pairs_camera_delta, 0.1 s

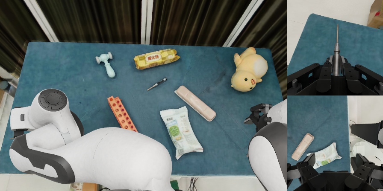R 291 119 588, -5 38 92, -10 92 -39, 85. L -399 139 797, -51 39 76, -19 -92 34, 15. Camera 886, 4 -38 -93

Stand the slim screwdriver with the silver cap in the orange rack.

L: position x=+36 y=-11 z=-36 rotation rx=+1.3 ry=+14.8 rz=-3.4 grip=-15
